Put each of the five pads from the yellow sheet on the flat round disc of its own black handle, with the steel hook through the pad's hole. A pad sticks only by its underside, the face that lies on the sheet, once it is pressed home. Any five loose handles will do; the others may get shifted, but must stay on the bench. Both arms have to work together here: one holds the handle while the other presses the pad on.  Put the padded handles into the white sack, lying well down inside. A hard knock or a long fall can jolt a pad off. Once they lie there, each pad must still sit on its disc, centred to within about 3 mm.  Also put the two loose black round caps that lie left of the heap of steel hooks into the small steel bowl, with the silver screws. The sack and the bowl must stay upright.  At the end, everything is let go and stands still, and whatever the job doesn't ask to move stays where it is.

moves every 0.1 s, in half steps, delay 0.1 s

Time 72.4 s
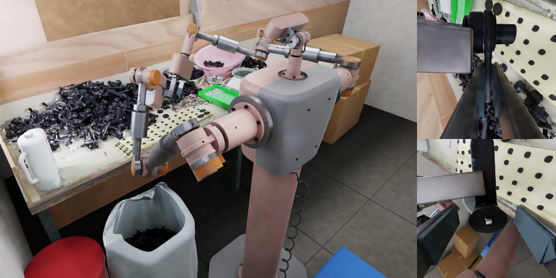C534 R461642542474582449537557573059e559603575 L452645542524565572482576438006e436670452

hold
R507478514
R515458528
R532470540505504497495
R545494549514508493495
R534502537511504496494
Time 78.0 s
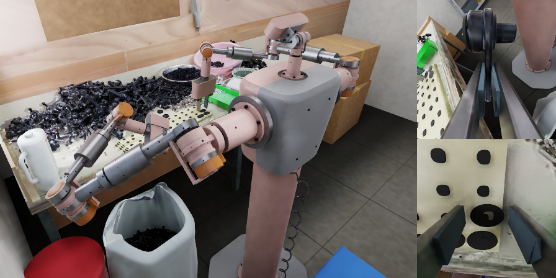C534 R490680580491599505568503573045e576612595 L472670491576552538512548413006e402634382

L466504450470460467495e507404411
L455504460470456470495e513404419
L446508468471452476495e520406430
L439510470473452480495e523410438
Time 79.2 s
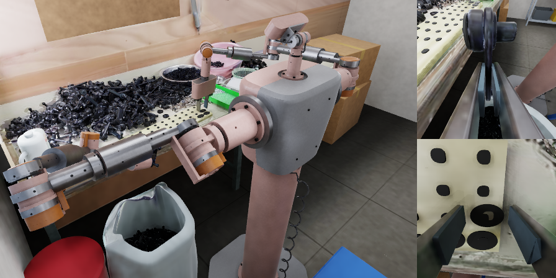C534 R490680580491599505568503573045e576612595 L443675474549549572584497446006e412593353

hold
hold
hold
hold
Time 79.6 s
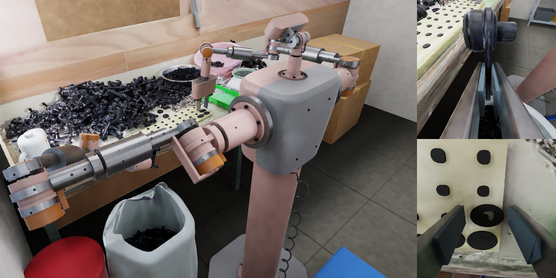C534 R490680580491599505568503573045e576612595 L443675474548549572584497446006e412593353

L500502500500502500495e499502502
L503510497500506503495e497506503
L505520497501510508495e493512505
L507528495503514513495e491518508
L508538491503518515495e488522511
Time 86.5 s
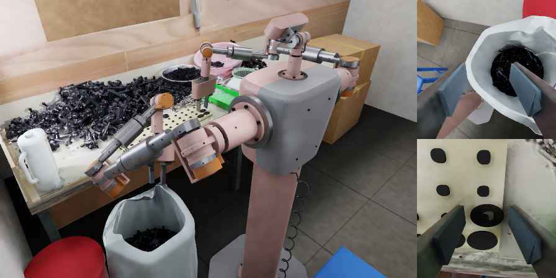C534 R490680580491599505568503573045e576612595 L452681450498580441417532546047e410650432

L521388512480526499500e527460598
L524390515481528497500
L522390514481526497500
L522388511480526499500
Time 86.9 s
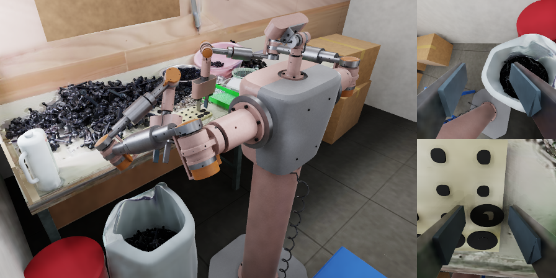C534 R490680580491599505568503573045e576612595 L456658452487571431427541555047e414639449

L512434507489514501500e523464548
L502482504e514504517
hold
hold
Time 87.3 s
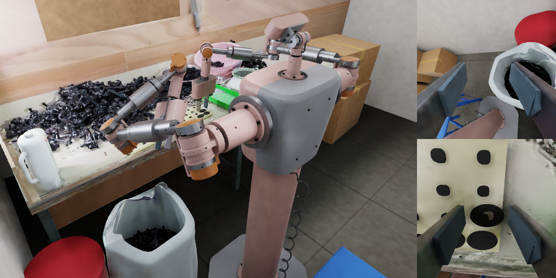C534 R490680580491599505568503573045e576612595 L458650453482567428430543557047e416632457

hold
L502500501e502500501
L503500503502496501500e502500501
L505504504503490505500e500500500
L508506509506486508500e502500501
L510508513508482509500e502502501
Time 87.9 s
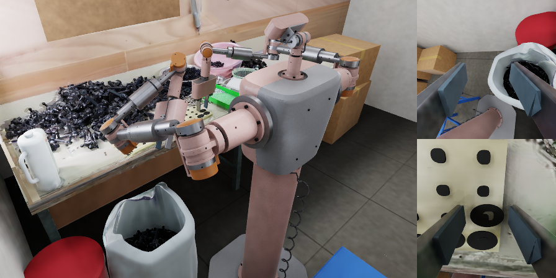C534 R490680580491599505568503573045e576612595 L458650454484568429425539554047e416632457

L511508515508478512500e502502501
L511510517508474515500e502502501
L513512522513470516500e500504500
L515514526514464517500e500504500
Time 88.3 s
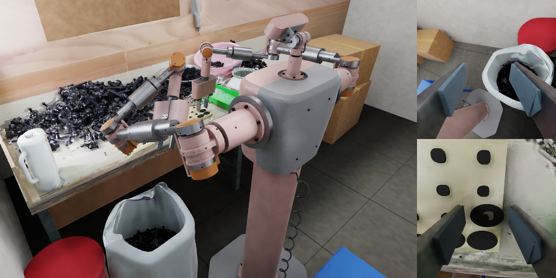C534 R490680580491599505568503573045e576612595 L461652458490572432412526540047e416633457

L517514530513460519500e500504500
L517514533512458520500e502504501
L517516535512454520500e502504501
L516516540512450520500e501506498
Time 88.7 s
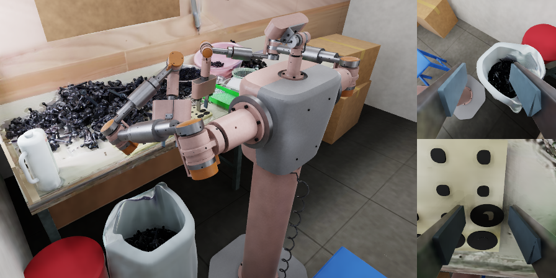C534 R490680580491599505568503573045e576612595 L464656464500578437401508511047e416633457

L515516544513448522500e501506498
L513516547513446522500e503506500
L512516552510442522500e501506498
L511516556510438522500e503506500
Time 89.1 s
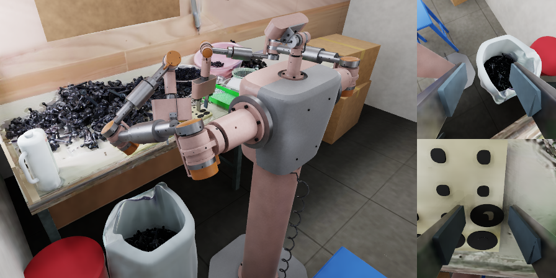C534 R490680580491599505568503573045e576612595 L467659474510584447405492468047e417635457

L508516559510438522500e501506498
L505514559510436519500e501506498
L501514564509434518500e501508498
L497512566509432518500e503506500
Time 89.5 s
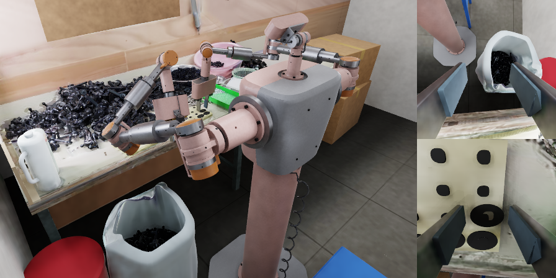C534 R490680580491599505568503573045e576612595 L468662487519590461435482426047e417636457

L493512567507430516500e503506500
L489510569506430515500e503506500
L486508569505428512500e503506500
L483506570507428511500e503506500
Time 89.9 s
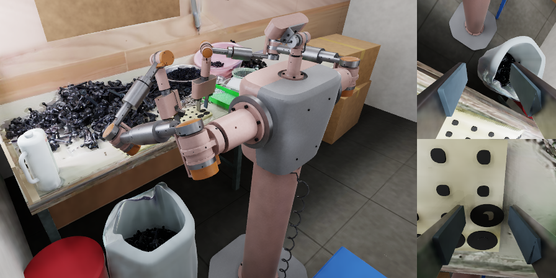C534 R490680580491599505568503573045e576612595 L466664502525594478485481403047e418637456

L478506570505428509500e503506500
L473506569504430508500e503506500
L469504568503430505500e503506500
L466502565505430504500e503506500
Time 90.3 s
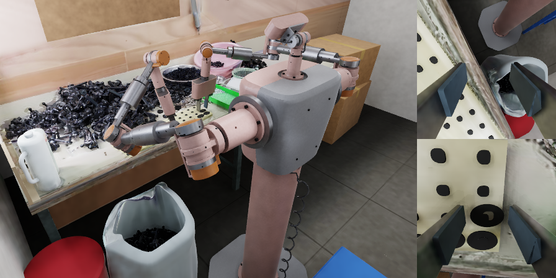C534 R490680580491599505568503573045e576612595 L460665517526596495540485410047e418638456

L463500563506432502500e503506500
L461500562504434501500e503506500
L460498557503434500500e504506501
L458498553504436498500e503506500
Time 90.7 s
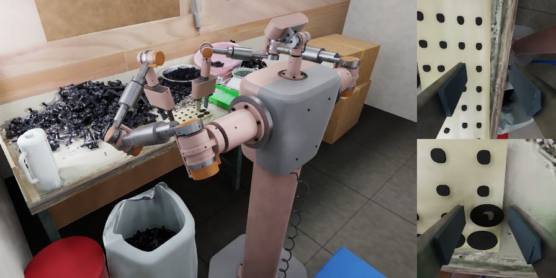C534 R490680580491599505568503573045e576612595 L452665530523597512581488442047e418640456

L455498551505440497500e501506498
L454496548505442497500e501506498
L454496545505444497500e503506500
L454496539507450495500e503506500
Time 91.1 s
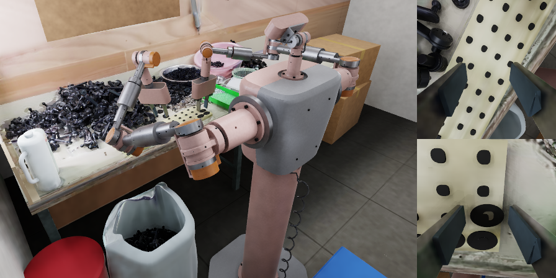C534 R490680580491599505568503573045e576612595 L442664540517595525598487483047e419641456

L455496535505452494500e501506498
L457496532505454494500e503504500
L460496529505458494500e501504498
L464496524505462494500e501504498
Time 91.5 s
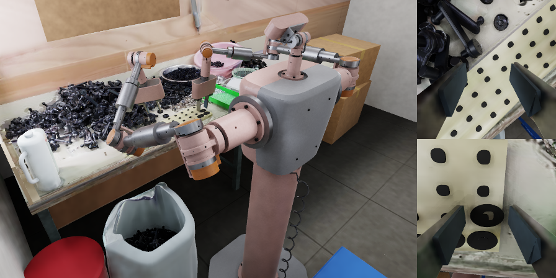C534 R490680580491599505568503573045e576612595 L433663547511593534597482517047e419642456

L466496521505466497500e501504498
L469496518505470497500e503504500
L473496517504476495500e502502501
L477496512504480495500e502502501
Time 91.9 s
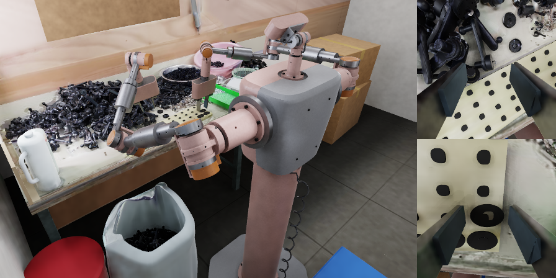C534 R490680580491599505568503573045e576612595 L426663551506592539590478538047e419643456

L482498509503484497500e500502500
L488498508501488498500e500500500
L493500505501492498500e500500500
Le500502500
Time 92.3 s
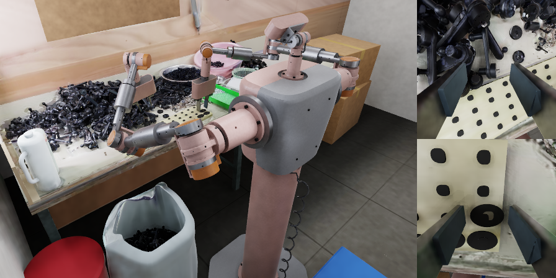C534 R490680580491599505568503573045e576612595 L424662553504591541585475546047e420643456

hold
hold
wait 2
L500510506500500500471
L502522510500498500471
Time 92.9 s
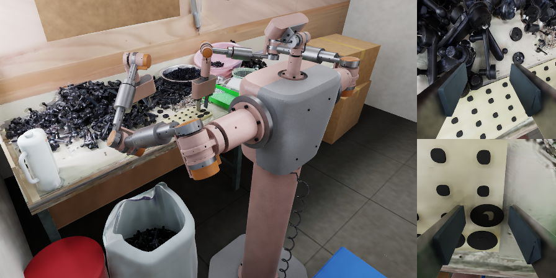C534 R490680580491599505568503573045e576612595 L423663553504591542585475547025e420644456

L502526510500496500489
L504526511500496500500
L504528511500496500500
L504528511500496500500
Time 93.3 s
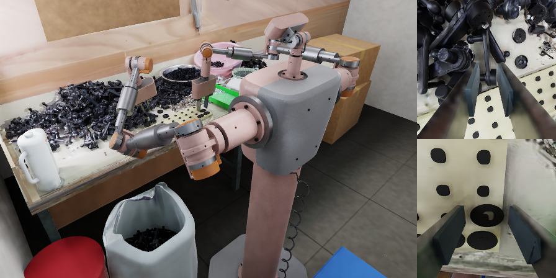C534 R490680580491599505568503573045e576612595 L424668555503591542584475549019e421646456

L502526510
L501526511500496500500e518520507
L501526511e516518509
L504524511
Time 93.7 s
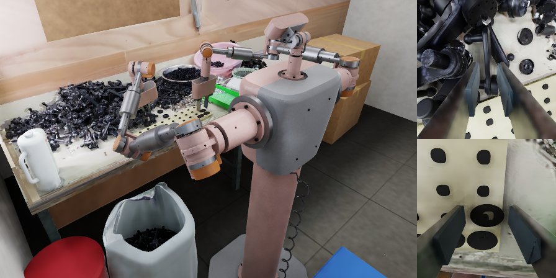C534 R490680580491599505568503573045e576612595 L424674558501591542582475551019e423649457

L502522510
L502524510
L501524511
L501524511
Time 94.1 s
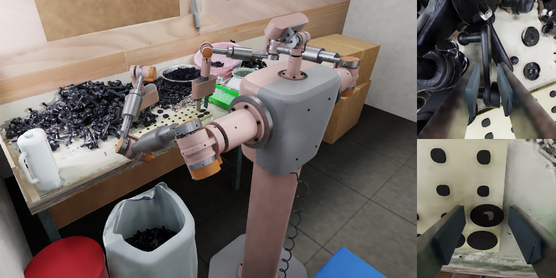C534 R490680580491599505568503573045e576612595 L424678560502591542582475551019e425651457

L500514506500500500482
L502504501500500500482
L500500500500500500495
L500500500500500500495
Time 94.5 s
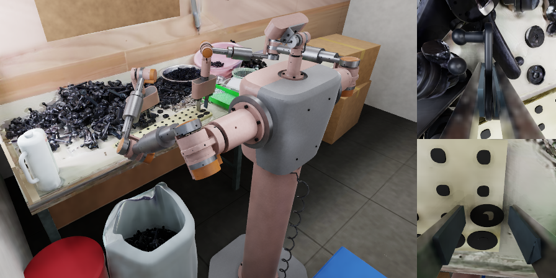C534 R490680580491599505568503573045e576612595 L424680561502591542582475551006e426652457

L500500500500500500495
hold
hold
L501480496
L499462492
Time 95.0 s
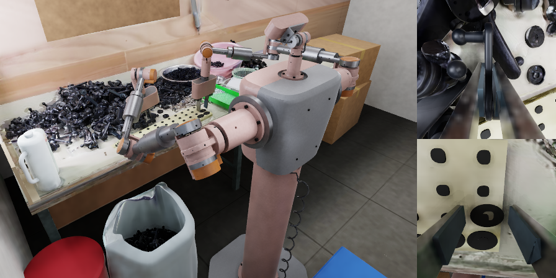C534 R490680580491599505568503573045e576612595 L425680560502591541582475551006e425651458

L505446488
L509438486
L514432486
L519430487
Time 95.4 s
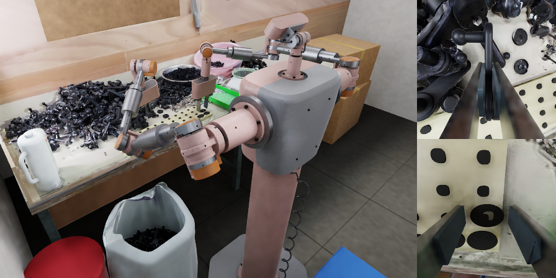C534 R490680580491599505568503573045e576612595 L426668557502591541582475551006e424646459

L520430485
L520428485
L512456492e507486516
L504486498e509500511
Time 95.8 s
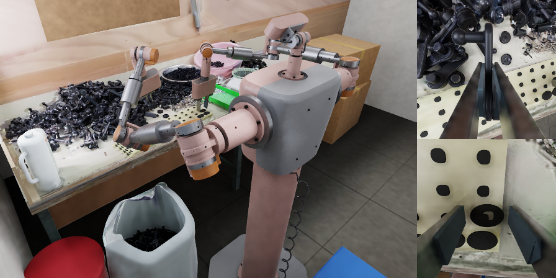C534 R490680580491599505568503573045e576612595 L430654555501591542582475551006e424641462

hold
hold
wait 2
L518508510503500490495e506512500
L568520531515500463495e518548494
